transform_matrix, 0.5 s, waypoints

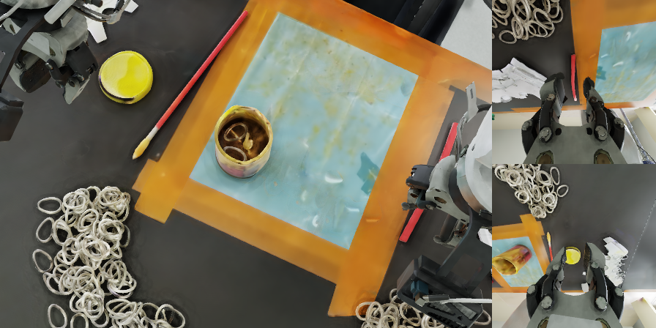R 430 -230 99, 28 2 -96, 0 -100 -2, 33. L 331 184 62, 1 0 -100, 2 -100 0, 32. Camera 538 39 643, -24 -10 -96, -51 86 4
right matrix: 0.960 0.001 0.281 0.430 -0.006 -1.000 0.024 -0.230 0.281 -0.024 -0.959 0.099; gripper: 0.033
left matrix: 1.000 0.024 0.012 0.331 0.024 -1.000 -0.003 0.184 0.012 0.003 -1.000 0.062; gripper: 0.032

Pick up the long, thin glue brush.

right matrix: 0.960 0.000 0.281 0.430 -0.006 -1.000 0.021 -0.230 0.281 -0.022 -0.960 0.099; gripper: 0.032
left matrix: 1.000 0.027 0.012 0.330 0.027 -1.000 -0.003 0.185 0.012 0.004 -1.000 0.017
